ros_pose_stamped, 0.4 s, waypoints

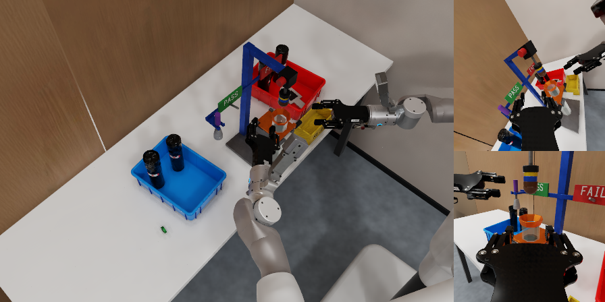R 487 -106 234, 73 69 1, 69 -73 0, 47. L 549 60 284, 62 -78 -6, -69 -52 -50, 48. Camera 168 610 1183, 37 -40 -84, -73 -68 0
right_pose: {position: {x: 0.4872, y: -0.1061, z: 0.2337}, orientation: {x: -0.655, y: -0.260, z: -0.659, w: 0.261}}
right_gripper: {position: 0.0474}
left_pose: {position: {x: 0.5489, y: 0.0596, z: 0.2842}, orientation: {x: 0.552, y: -0.476, z: 0.673, w: 0.125}}
left_gripper: {position: 0.0476}

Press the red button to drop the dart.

right_pose: {position: {x: 0.4871, y: -0.1061, z: 0.2337}, orientation: {x: -0.655, y: -0.260, z: -0.660, w: 0.261}}
right_gripper: {position: 0.0484}
left_pose: {position: {x: 0.5660, y: 0.0622, z: 0.3473}, orientation: {x: 0.615, y: -0.359, z: 0.654, w: 0.254}}
left_gripper: {position: 0.0477}
